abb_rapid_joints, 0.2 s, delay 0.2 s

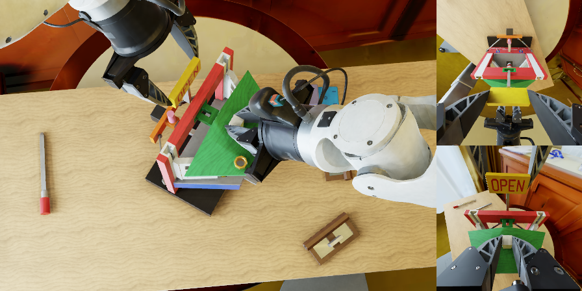R joints -20 -32 -22 -116 70 15 -15, 368 -48 296, 42 57 -71, 80 -59 0, 16. L joints 4 -66 18 -64 146 7 72, 422 26 358, -30 -42 -86, 81 -59 0, 68. Camera 110 14 1064, 29 -4 -96, -12 -99 0
T_ROB_R: MoveAbsJ [-20.0,-31.9,-21.5,-116.4,69.8,15.4,-14.8], vmax, fine, tool0;
T_ROB_R: g_MoveTo 16.0;
T_ROB_L: MoveAbsJ [3.7,-65.5,18.5,-64.1,145.6,7.3,71.8], vmax, fine, tool0;
T_ROB_L: g_MoveTo 67.6;

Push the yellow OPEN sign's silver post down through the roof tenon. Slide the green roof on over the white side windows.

T_ROB_R: MoveAbsJ [-20.0,-32.6,-21.3,-116.1,70.3,15.6,-15.2], vmax, fine, tool0;
T_ROB_R: g_MoveTo 0.0;
T_ROB_L: g_MoveTo 27.0;
